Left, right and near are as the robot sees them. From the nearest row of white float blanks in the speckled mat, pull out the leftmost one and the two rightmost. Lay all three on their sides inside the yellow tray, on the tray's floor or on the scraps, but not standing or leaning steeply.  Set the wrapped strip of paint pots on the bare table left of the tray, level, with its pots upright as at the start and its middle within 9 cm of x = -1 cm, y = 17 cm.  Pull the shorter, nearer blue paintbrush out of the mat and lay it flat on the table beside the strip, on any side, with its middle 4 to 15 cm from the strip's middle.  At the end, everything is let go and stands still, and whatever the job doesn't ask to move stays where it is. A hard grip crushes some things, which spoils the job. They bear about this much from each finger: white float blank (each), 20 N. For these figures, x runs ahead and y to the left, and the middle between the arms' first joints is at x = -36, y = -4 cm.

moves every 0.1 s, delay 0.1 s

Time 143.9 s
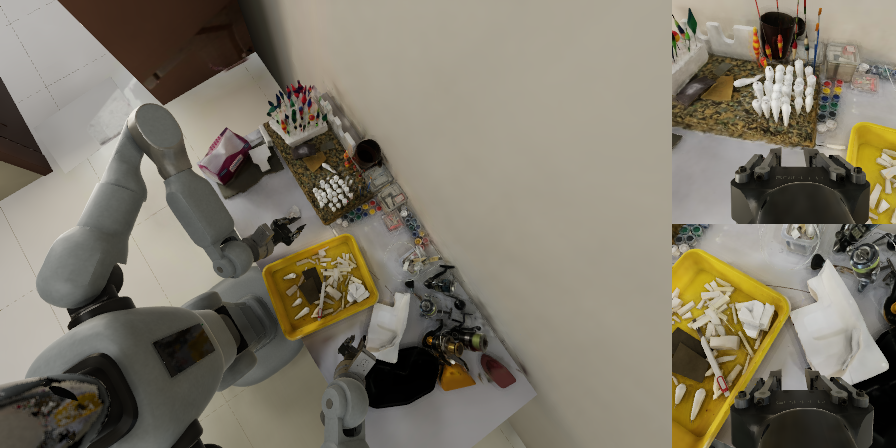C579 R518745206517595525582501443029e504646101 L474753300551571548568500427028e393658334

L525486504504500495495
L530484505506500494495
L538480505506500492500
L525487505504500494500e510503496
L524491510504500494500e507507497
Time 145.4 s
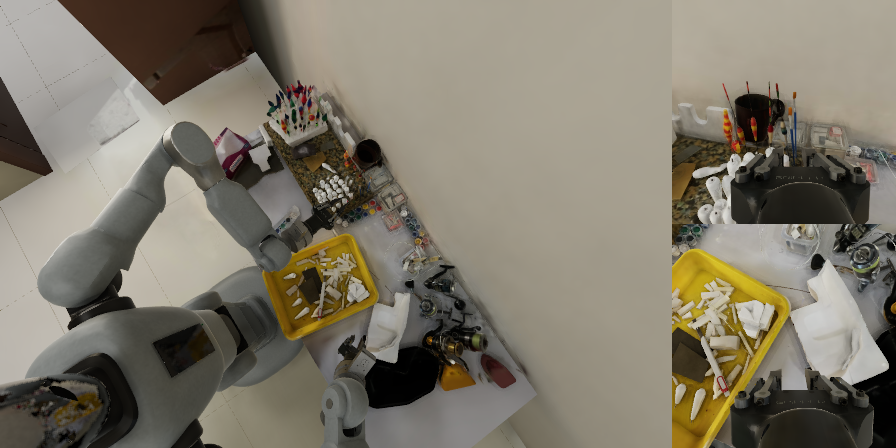C579 R518745206517595525582501443029e504646101 L510746318568538562568500426023e406669329

L511501511503499497500
L510498508503500497500
L509499505502500497500
L508500504e494513498
L507500503501500498500e492514498
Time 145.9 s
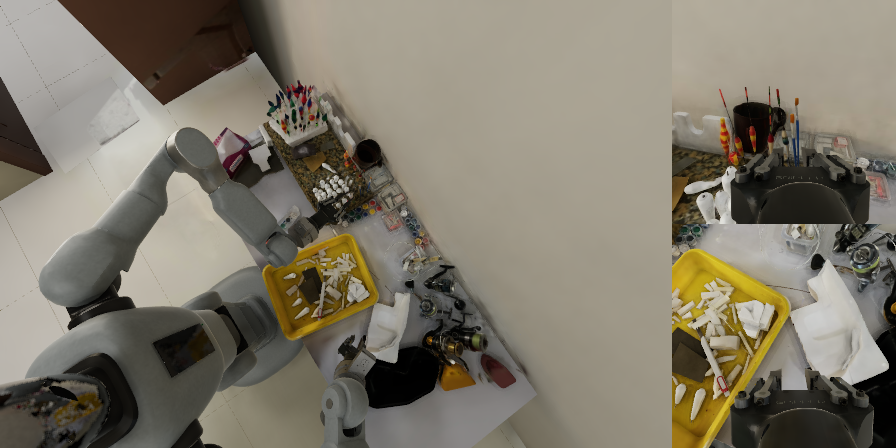C579 R518745206517595525582501443029e504646101 L513747322569533564568501427023e405674328

L506499505
L507498504501500498500
L507498503
L505498500e496508499
L503498499e495507499
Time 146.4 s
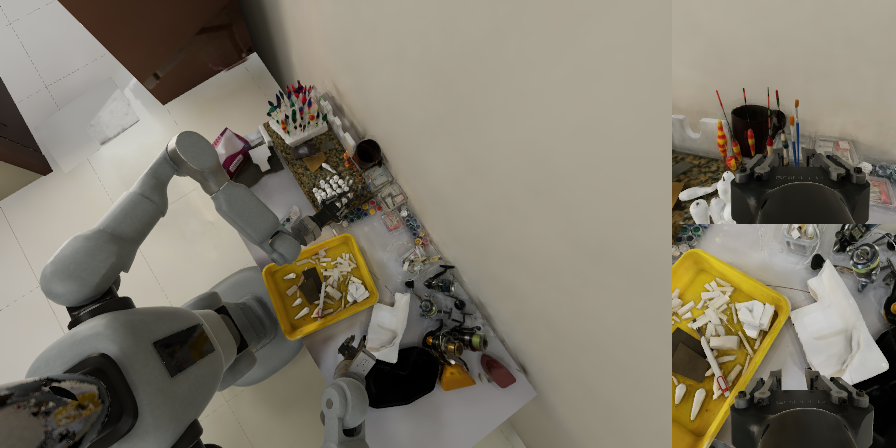C579 R518745206517595525582501443029e504646101 L515747324569532565568501427023e403677327

L502498500
L502497500
L502497500
L502497499
L502497499
L502498499
L501499499
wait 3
L505501503
L508503506
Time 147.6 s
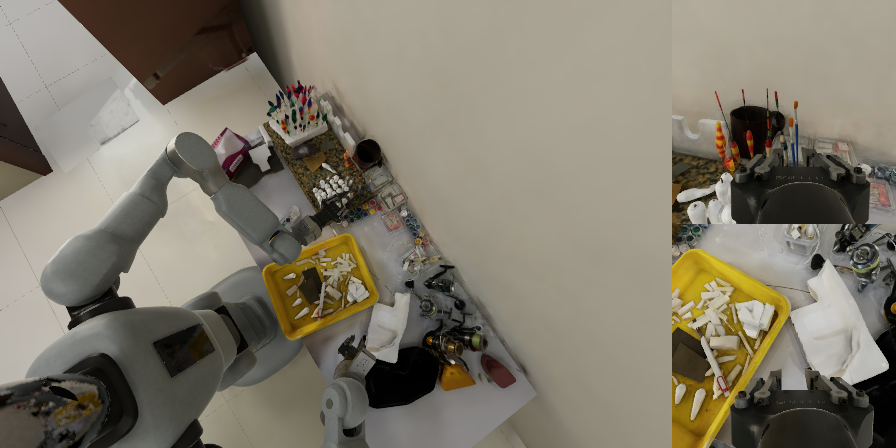C579 R518745206517595525582501443029e504646101 L516747324570531564568500426023e402679327

L508503510
L506503509e497508498
L505502507e496509498
L503504506
L502504507
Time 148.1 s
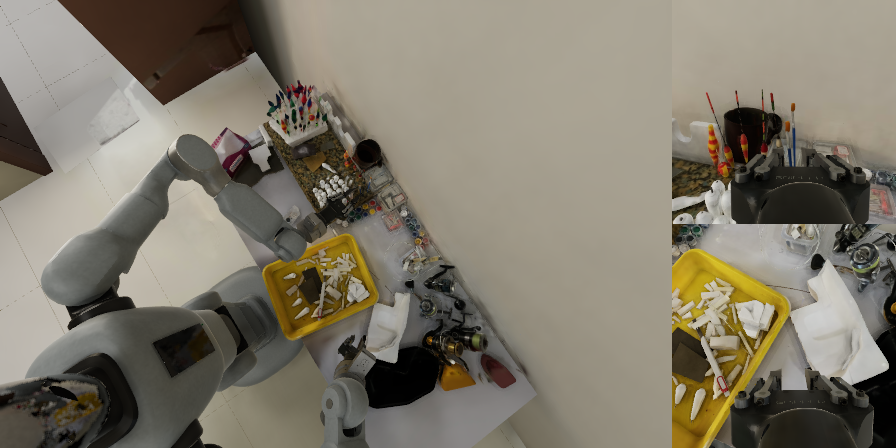C579 R518745206517595525582501443029e504646101 L520748327570531564568500426023e402681326

L503504506
L503504505
L501503503500500500494
L499502502500500500494
L499502501500500500487
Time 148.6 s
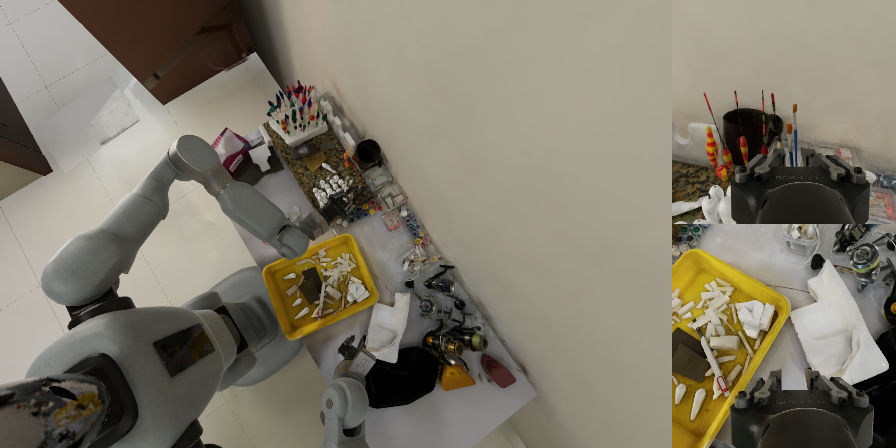C579 R518745206517595525582501443029e504646101 L521748328570531564568500426019e402681326

L499502502500499500489
L498502502500499500491
L498502501500500500493
L499501500500500500495
hold
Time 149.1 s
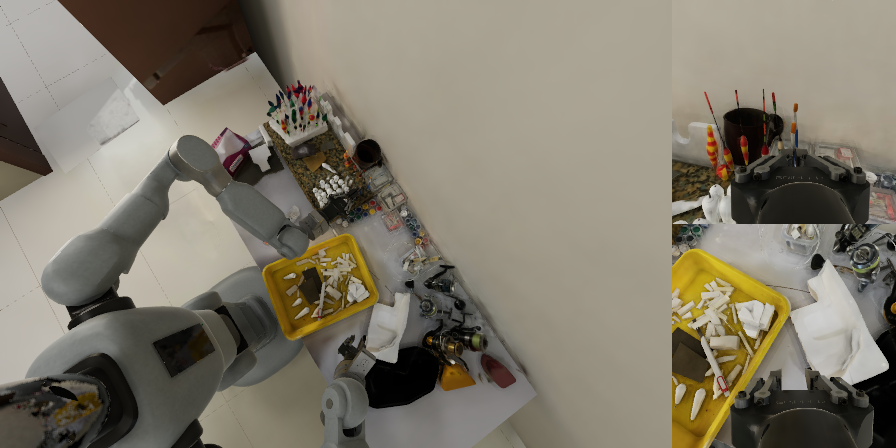C579 R518745206517595525582501443029e504646101 L521749328570530564568499426004e402680326

hold
hold
L499501500500500500504
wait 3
L499477500
L499453500
L500436500
L501435495e484487509
